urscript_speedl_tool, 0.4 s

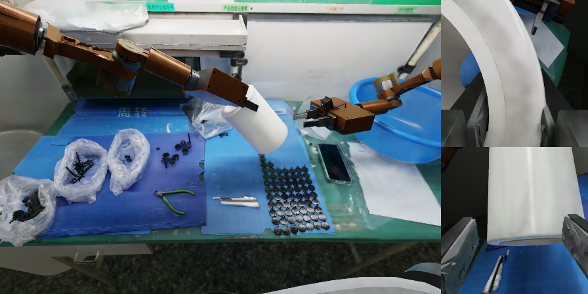R 237 381 447, -98 4 -21, -18 31 93, 45. L 78 314 417, 84 52 13, 42 -51 -75, 17. Base. Head -10 48. Camera 582, 1 74 67, 100 -2 0

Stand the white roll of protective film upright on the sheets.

speedl(in_tool([0.000, 0.000, 0.001, 0.00, 0.00, 0.00]), a=5) # right
rq_move(121) # right
speedl(in_tool([-0.152, -0.024, 0.062, 0.10, -0.97, 1.12]), a=5) # left
rq_move(255) # left
set_base([0.000, 0.000, 0.000])
set_head([0.00, 0.00])
